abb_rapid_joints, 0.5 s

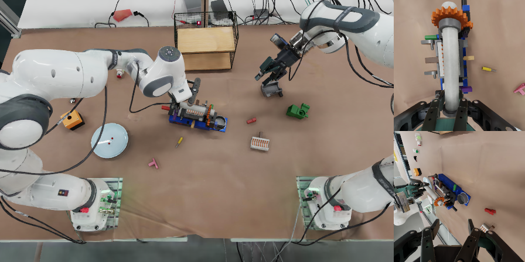R joints 18 13 -6 -117 49 104 -24, 457 -235 234, -38 64 -68, 7 -71 -70, 60. L joints -8 17 -37 -123 14 136 52, 396 134 146, -1 1 -100, -96 27 1, 28. Camera -57 34 1055, 33 2 -94, -1 -100 -2
T_ROB_R: MoveAbsJ [18.3,13.4,-6.0,-116.9,48.6,104.3,-24.2], vmax, fine, tool0;
T_ROB_R: g_MoveTo 60.2;
T_ROB_L: MoveAbsJ [-8.3,17.0,-36.9,-123.1,13.8,135.8,52.1], vmax, fine, tool0;
T_ROB_L: g_MoveTo 27.9;

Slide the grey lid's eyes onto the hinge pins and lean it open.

T_ROB_R: MoveAbsJ [18.5,14.9,-6.4,-116.0,46.8,105.1,-19.5], vmax, fine, tool0;
T_ROB_R: g_MoveTo 60.1;
T_ROB_L: MoveAbsJ [-10.0,17.4,-35.8,-123.3,14.6,137.4,49.8], vmax, fine, tool0;
T_ROB_L: g_MoveTo 0.0;
